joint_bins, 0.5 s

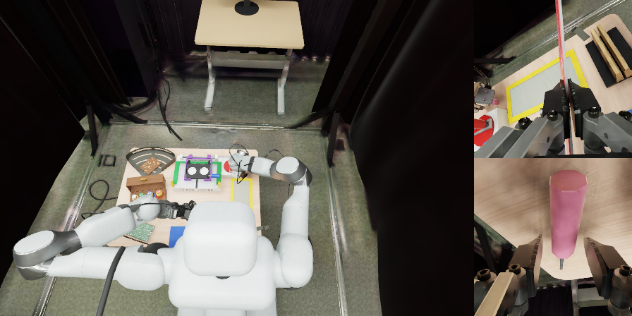R joints 23 80 -100 64 -19 -9 -51, 648 -109 15, 48 -22 -85, 40 92 -1, 39. L joints -73 -3 136 -133 -19 -8 27, 273 84 220, 18 -76 -62, -87 17 -46, 3. Camera -104 -27 1366, 51 0 -86, 3 -100 2

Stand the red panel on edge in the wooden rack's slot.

148 108 146 170 125 147 98 127 148 70 103 124 66 147 109 0
